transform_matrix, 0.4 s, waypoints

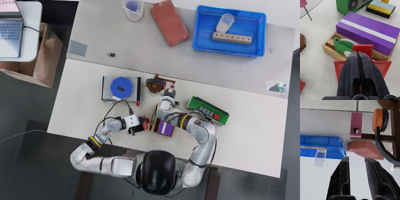R 358 -22 173, 70 -14 -70, 9 99 -10, 18. L 212 75 102, 34 -84 -43, -93 -38 0, 0. Camera 106 41 1333, 16 2 -99, 14 -99 0
right matrix: -0.705 0.090 0.703 0.358 -0.009 0.991 -0.136 -0.022 -0.709 -0.102 -0.698 0.173; gripper: 0.018
left matrix: 0.165 -0.926 0.339 0.212 -0.394 -0.377 -0.838 0.075 0.904 0.004 -0.427 0.102; gripper: 0.000

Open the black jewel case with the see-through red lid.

right matrix: -0.704 0.085 0.705 0.357 -0.008 0.992 -0.127 -0.022 -0.710 -0.095 -0.697 0.173; gripper: 0.019
left matrix: 0.149 -0.906 0.397 0.205 -0.337 -0.424 -0.841 0.111 0.930 -0.009 -0.368 0.115
